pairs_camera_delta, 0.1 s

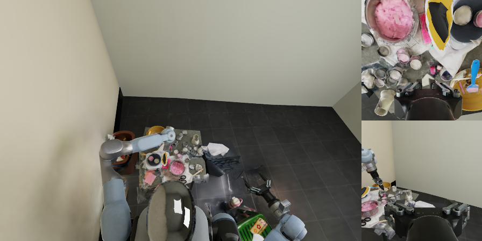R 420 328 973, -34 -56 75, 93 -28 21, 103. L -63 202 1312, 7 35 94, -95 -25 16, 18. Camera 1253, 3 -62 -78

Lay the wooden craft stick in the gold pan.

L: position x=+43 y=+49 z=-25 rotation rx=+0.1 ry=+7.6 rz=+9.2 grip=+1
